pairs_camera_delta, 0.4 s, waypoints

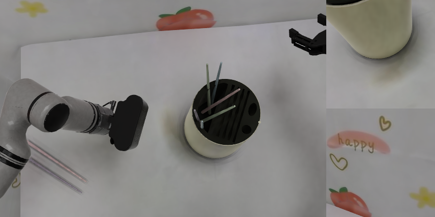R 297 -164 699, -38 -57 73, 88 -46 10, 62. L -73 47 814, 34 16 93, -27 96 -6, 19. Camera 902, 0 -23 -97

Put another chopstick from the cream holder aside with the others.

L: position x=+50 y=-19 z=-65 rotation rx=-3.9 ry=+20.2 rz=-15.9 grip=+1
